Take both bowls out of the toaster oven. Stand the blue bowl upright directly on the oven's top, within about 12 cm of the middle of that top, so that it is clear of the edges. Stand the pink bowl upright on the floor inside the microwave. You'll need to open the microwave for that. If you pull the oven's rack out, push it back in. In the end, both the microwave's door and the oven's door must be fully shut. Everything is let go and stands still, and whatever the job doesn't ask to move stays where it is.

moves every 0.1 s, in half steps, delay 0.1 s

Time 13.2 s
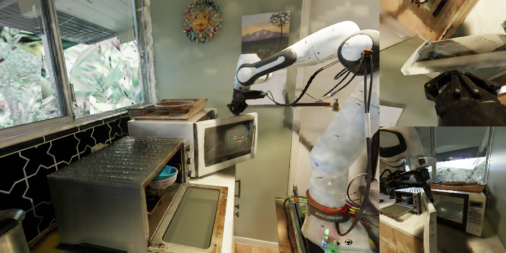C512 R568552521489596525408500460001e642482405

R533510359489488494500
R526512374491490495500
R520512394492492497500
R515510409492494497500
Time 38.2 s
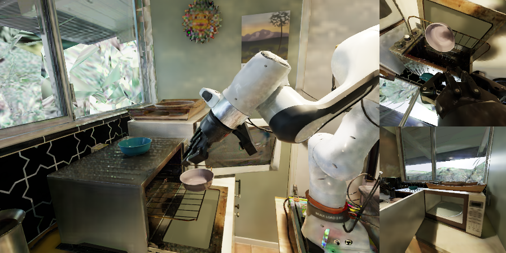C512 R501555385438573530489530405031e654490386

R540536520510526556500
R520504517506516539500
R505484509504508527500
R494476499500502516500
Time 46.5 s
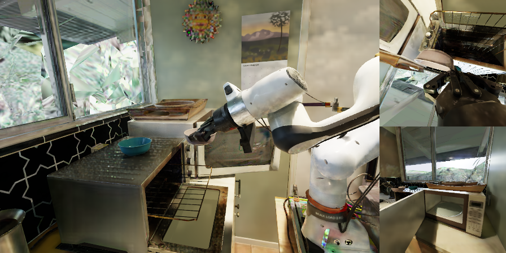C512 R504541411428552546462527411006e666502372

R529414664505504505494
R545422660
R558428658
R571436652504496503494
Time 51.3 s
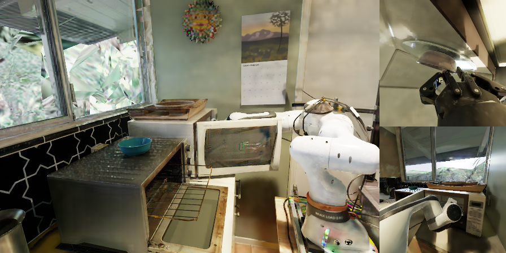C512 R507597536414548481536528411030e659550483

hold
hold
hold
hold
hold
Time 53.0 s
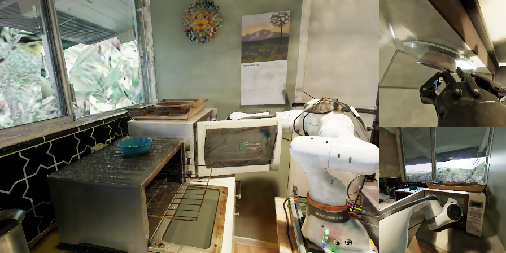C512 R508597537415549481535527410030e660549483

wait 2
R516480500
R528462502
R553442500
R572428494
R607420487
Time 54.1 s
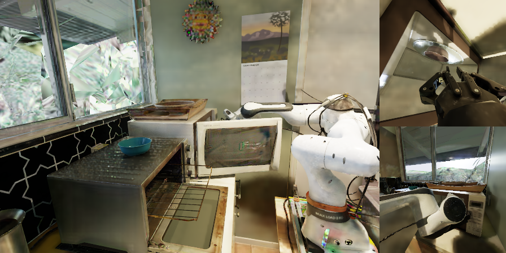C512 R531583537415550483534527410030e676543471

R616376442489518476493
R585362430486530460487
R562358422484538445492
R548360420481544435485
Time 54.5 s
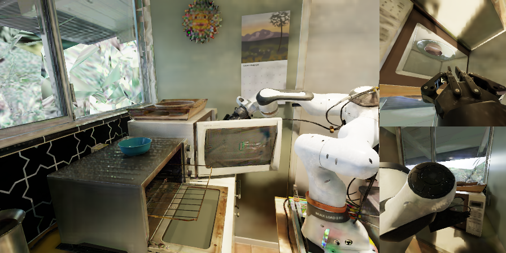C512 R549564530419557489527519406018e686532454

R544366421482548429492
R547380414482550431487
R554390409483552435494
R561414390485552449495
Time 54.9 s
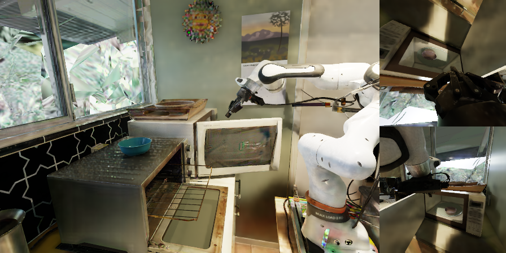C512 R555545515441580498508504400003e681508435

R567432374489552462500
R569450357492550473500
R572464341495548481500
R570470336496544485500
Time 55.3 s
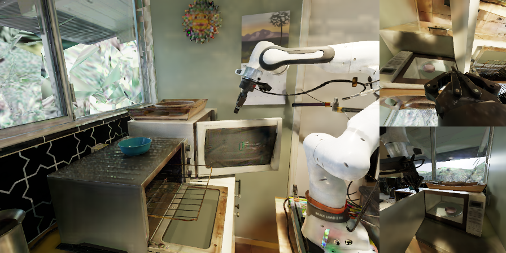C512 R564538498464593506481499402000e676499416

R567470334497540490500e550556368
R557488361499532496500e547560388
R547506386500524500500
R533542428499514504500
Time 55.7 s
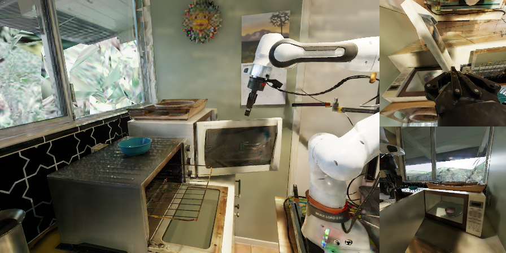C512 R572539477477597511461501408000e680502399

R520568456501508506500
R509564477501502508500
R499552492504500511500
R498520500506498511500
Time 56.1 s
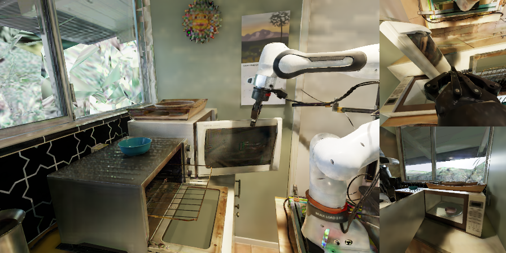C512 R576551470481598509455500411000e683506393

R498494502508498513500
R498476502508498513500
R497466504508498513500
R497466504508498513500
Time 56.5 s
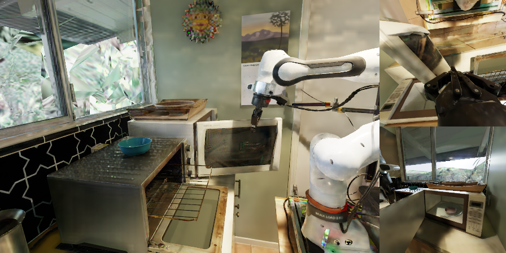C512 R576556470481598509455499411000e683507392

R497466504508496511500
R497472504507496509500
R500480502505496507500
R498488500
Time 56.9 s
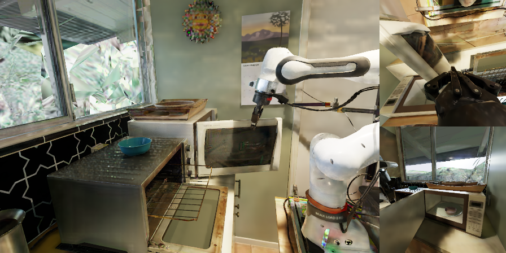C512 R576553471477597511455500411000e685509391

R498496500
hold
R496504499
R496504499
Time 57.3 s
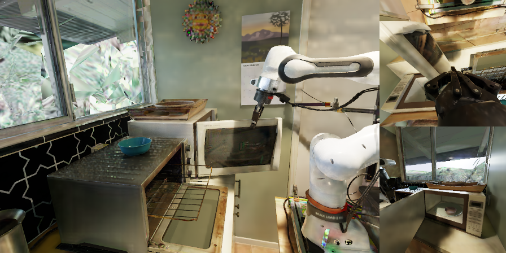C512 R576552471475596512456500410000e686511391

R496504499
R496502501
hold
hold
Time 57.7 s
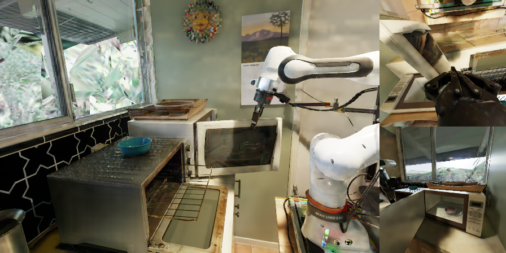C512 R576552470475596512456500410000e686511391

hold
hold
hold
R502496500
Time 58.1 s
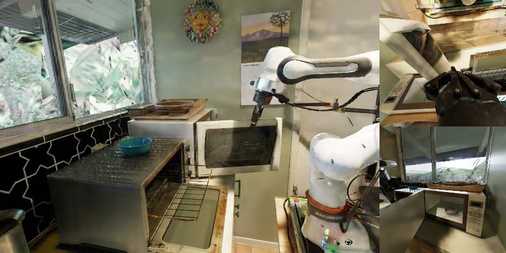C512 R575553470475596512457500410000e686510391

R502496500
R502496500
R502496500
hold
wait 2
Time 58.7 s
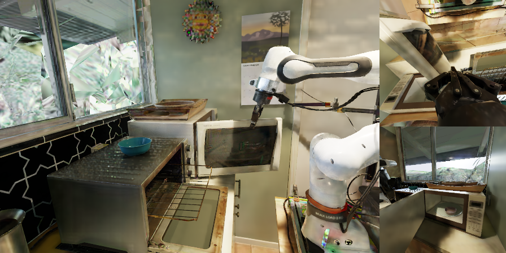C512 R575552471475596512456500410000e685510391

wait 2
R500500526500502500500
R500500555500504502500
R495500602501508504500
R490502640503510505500
R478504663503514507500
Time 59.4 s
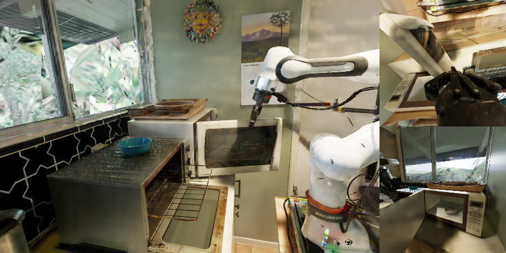C512 R575552478473595513454499411000e684508393

R466504675505516507500
R452504677507518505500
R438504675507518505500
R421502666509518505500
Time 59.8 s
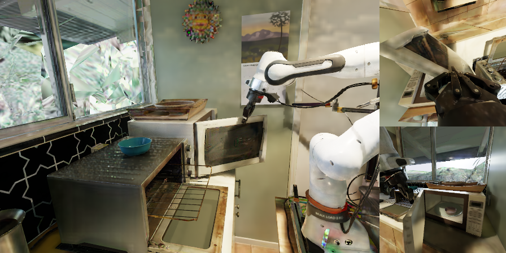C512 R572552500469593517447498415000e675498402

R410502661509520505500
R405500642507520505500
R403500625505520507500
R406498604505518507500
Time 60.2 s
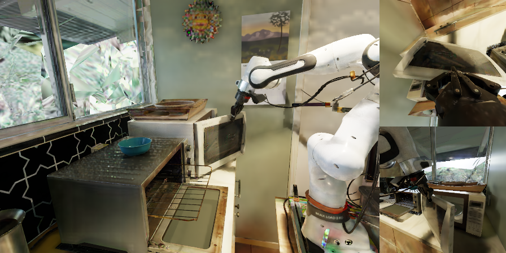C512 R560552521467591524441500419000e660488414

R412498590505518507500
R425496570503516505500
R437496556503514505500
R447496545501512506500
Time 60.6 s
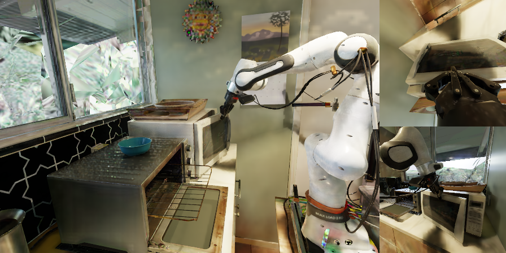C512 R549553533467590529436501423000e646483422

R450496539501512506500
R452496536501512508500
R453496534501512506500
R453496530501510506500
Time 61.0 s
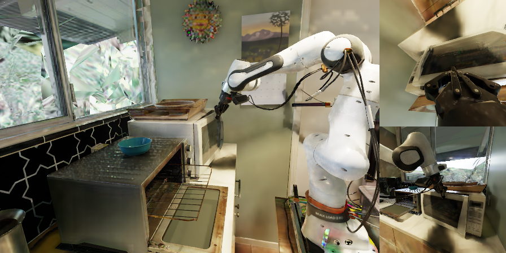C512 R543553537467590530434502425000e638482425

R449492529503510508500
R444490526503508508500
R440490526505508509500
R450490523503506507500
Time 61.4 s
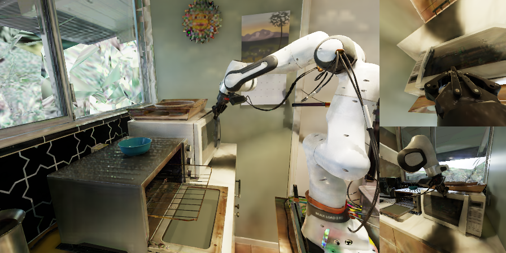C512 R539553540467589531432501426000e633482426

R467494515501506504500
R482494512501506504500
R481490507501504506500
R479490505501504508500
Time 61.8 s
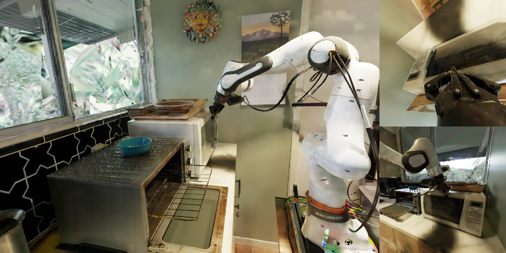C512 R537553542468589532432502427000e629481426

R479490505501504508500
R479490505501504506500
R479490505501502506500
R479490505501502506500
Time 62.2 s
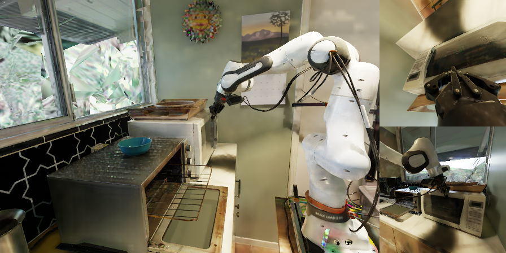C512 R537553542468589532431501427000e630481426

R502488484501502506500
R523486465
R545486424
R568492383499498506500
R556502334497494506500
R539508300497488508500
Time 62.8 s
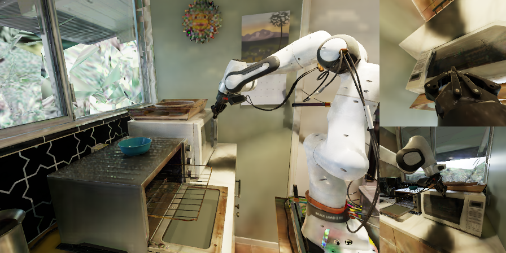C512 R540552536468589534431503428000e637482423

R518514276497486506500
R507522269497484504500
R507526273498486502500
R508528279500486500500
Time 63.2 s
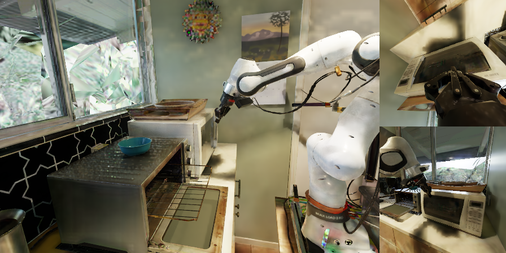C512 R539553508464588530436500423000e655486413

R511528285500486500500
R514530290500488500500
R516530292500488500500
R514530292500488500500
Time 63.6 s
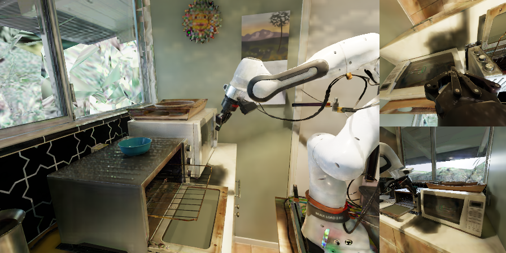C512 R536556478462589526443500418000e666491406

R510530291500488500500e584566468
R508532293498488500500
R507534299498490500500
R508536303498490500500
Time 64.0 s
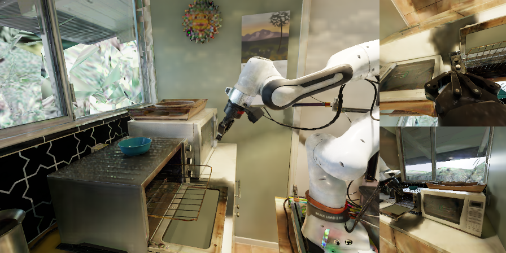C512 R533558447459588523451500413000e675497403

R506542309500492500500
R503546314500492498500
R498556320502494500500
R493564325502494500500
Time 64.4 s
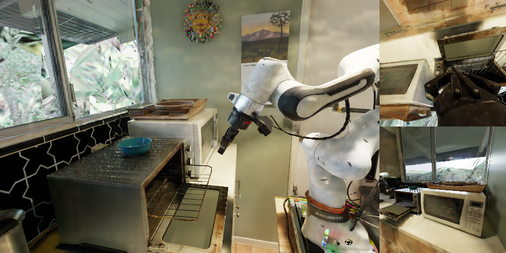C512 R531562417457588519458499409000e678499406

R482580332502496502500
R471592336501498504500
R466602345501500504500
R463606351501500504500
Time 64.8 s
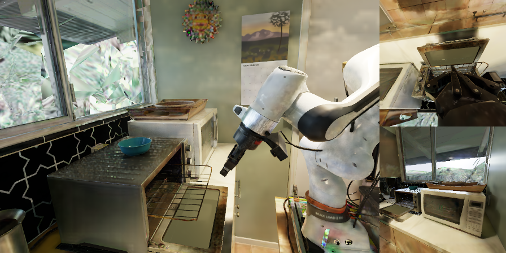C512 R528571390453587519462500407000e672495405

R457600381
R448590412502502500500
R433572460
R423562491
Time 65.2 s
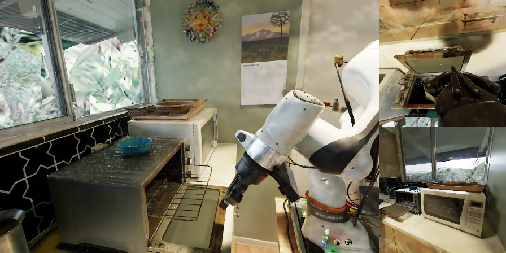C512 R523584370451585518465499406000e659488398

R419540513502506498500
R420526521
R424514521
R428508522
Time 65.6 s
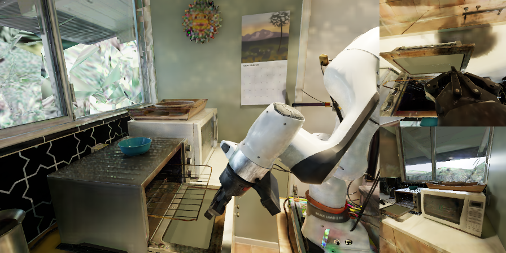C512 R513589370452586518464500407000e644484393

R413508526
R396506531
R375502536
R363500541
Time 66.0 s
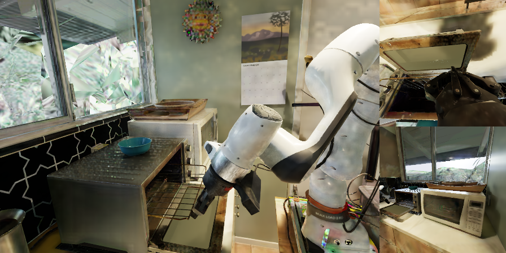C512 R502590372452586520464501407000e632482393

R375500536
R392500533
R415498526
R436498521
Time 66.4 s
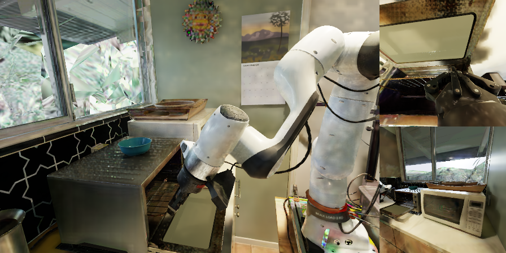C512 R486590376452586519464500407000e615481397

R449496517
R457494518
R469492516
R480492513
